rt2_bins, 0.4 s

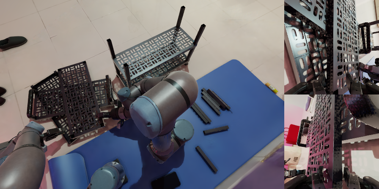R 353 137 60, 46 75 -47, -8 -49 -87, 45. L 374 369 90, 3 -81 -59, -10 -59 80, 48. Camera -2 24 1003, 34 -20 -92, -51 -86 0

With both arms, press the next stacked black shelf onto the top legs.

0 128 128 128 128 128 128 122 127 121 123 128 128 128 113
